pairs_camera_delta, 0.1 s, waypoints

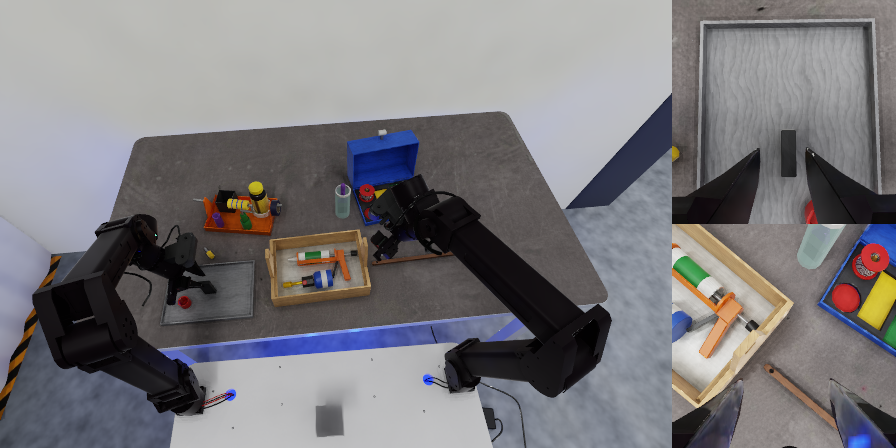R 119 19 810, -28 11 95, 68 -67 28, 55. L -341 140 876, 42 46 79, 10 84 -54, 29. Camera 881, -1 -55 -83

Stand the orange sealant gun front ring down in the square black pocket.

R: position x=-31 y=+2 z=+1 rotation rx=+0.2 ry=-0.9 rz=-10.1 grip=+1 | L: position x=+13 y=-11 z=-34 rotation rx=+5.7 ry=-0.5 rz=+1.7 grip=+1
